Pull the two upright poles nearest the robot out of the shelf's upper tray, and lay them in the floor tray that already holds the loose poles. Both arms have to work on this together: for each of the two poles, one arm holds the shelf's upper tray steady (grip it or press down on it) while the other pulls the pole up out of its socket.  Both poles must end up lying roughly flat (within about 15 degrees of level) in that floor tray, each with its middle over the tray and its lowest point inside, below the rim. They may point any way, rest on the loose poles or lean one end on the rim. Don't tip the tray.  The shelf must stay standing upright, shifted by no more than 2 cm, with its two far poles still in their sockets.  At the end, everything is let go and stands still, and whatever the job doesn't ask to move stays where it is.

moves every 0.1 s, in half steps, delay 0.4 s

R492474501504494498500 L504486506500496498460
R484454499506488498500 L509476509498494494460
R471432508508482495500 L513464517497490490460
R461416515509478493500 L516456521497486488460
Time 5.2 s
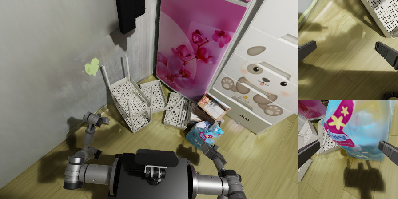C559 R610802344503563578581543461093e599784220 L415803379501596528600501493092e404785322

R446414532513474491500 L522444528497484486460
R432418548513472491500 L527438534495482484460
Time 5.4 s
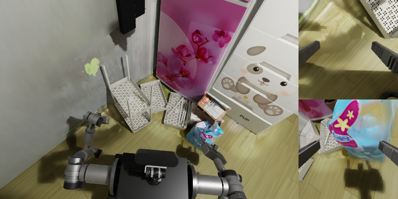C559 R609799344501561579583543465093e601784221 L415801379502596528600500495075e405784324

R423430564515472491500 L538440545495482484470
R420442575515472489500 L548442552497480482483e528444552
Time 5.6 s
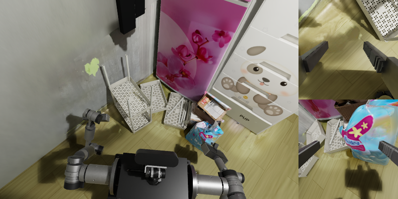C559 R606790345497559581586542473093e606787227 L417796381504596527600496499049e408781329

R416450573513472491500 L558458554495480482500e529452538
R414448575515472491500 L563472557495480482500
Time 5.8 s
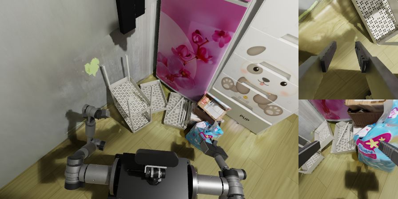C559 R599781349491555583590540483093e612792241 L419790385508596525599491506023e411776335

R411450571515472491500 L569488559495480482500
R411450569513472493500 L571496559497480482500
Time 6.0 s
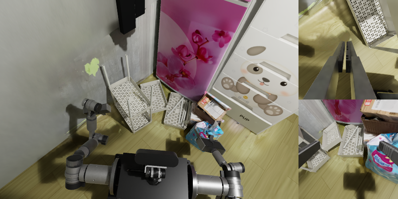C559 R591774356484551585593537496093e614796259 L423783390512596524598485513002e415770341

R407448568513470493500 L571500559497480482500
R407448566513472491500 L571502557495480482500
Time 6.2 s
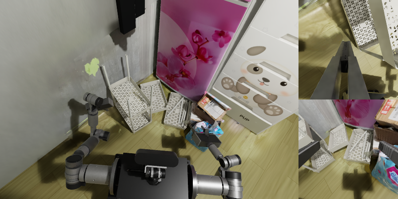C559 R582768364477547585594533507093e613796274 L430779396516596523595479521000e419765345

R405446562513472491468 L571504557495480482500
R404446560513470491468 L571508557495478482500
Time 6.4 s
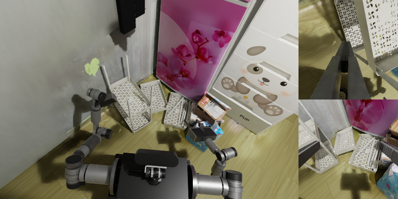C559 R572763372469543585594529519093e610794285 L437778402521595523592473529000e423761347

R404446556513470491478 L569522555495482484500
R402444554515472493491 L564536551495486488500
